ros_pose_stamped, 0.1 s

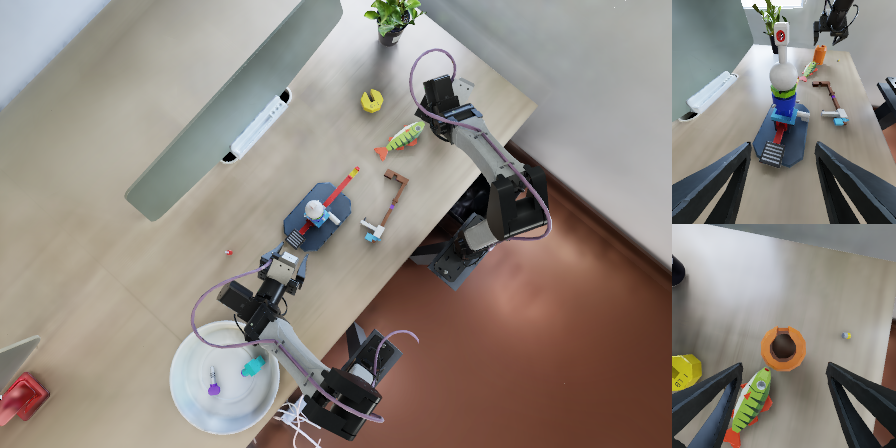R 292 -452 105, 13 -48 -87, -97 -24 -1, 85. L 342 100 160, 24 -87 -43, -97 -26 -1, 63. Camera 240 50 1176, 7 -7 -100, -75 -66 0
right_pose: {position: {x: 0.2923, y: -0.4523, z: 0.1051}, orientation: {x: 0.759, y: -0.597, z: 0.207, w: 0.157}}
right_gripper: {position: 0.0851}
left_pose: {position: {x: 0.3417, y: 0.1001, z: 0.1605}, orientation: {x: 0.670, y: -0.514, z: 0.427, w: 0.323}}
left_gripper: {position: 0.0629}

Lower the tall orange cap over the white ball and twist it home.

right_pose: {position: {x: 0.2940, y: -0.4584, z: 0.0908}, orientation: {x: 0.760, y: -0.597, z: 0.204, w: 0.158}}
right_gripper: {position: 0.0859}
left_pose: {position: {x: 0.3417, y: 0.1001, z: 0.1605}, orientation: {x: 0.670, y: -0.515, z: 0.426, w: 0.324}}
left_gripper: {position: 0.0625}
